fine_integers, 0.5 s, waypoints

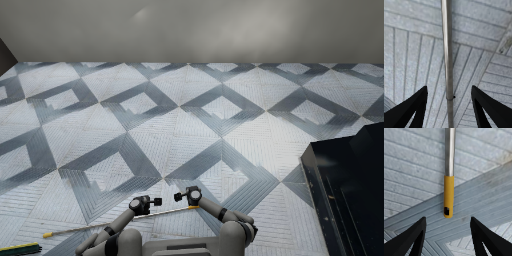R 416 -47 122, -2 3 -100, 99 14 -1, 54. L 383 241 116, 0 -2 -100, -100 -8 0, 54. Camera -85 -54 1359, 67 -2 -74, -6 -100 -3
41612,-4661,12172,-20437,-23411,-226,5368,38333,24053,11618,22961,-21256,170,5396

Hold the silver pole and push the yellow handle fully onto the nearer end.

41841,-5774,11986,-20783,-23393,-2,5504,38379,24729,11696,23248,-21067,-53,5490
